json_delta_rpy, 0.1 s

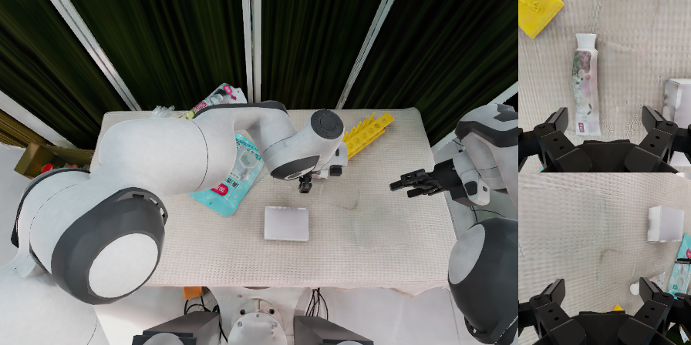R 467 -396 130, -8 57 -82, 0 82 57, 85. L 527 -118 87, 8 0 -100, -100 1 -8, 84. Camera 194 11 884, 38 0 -92, 4 -100 1

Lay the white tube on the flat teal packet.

{"left": {"position": {"x": 7.4, "y": -3.6, "z": 1.0}, "rotation": {"roll": 0.0, "pitch": 0.7, "yaw": 0.2}}}
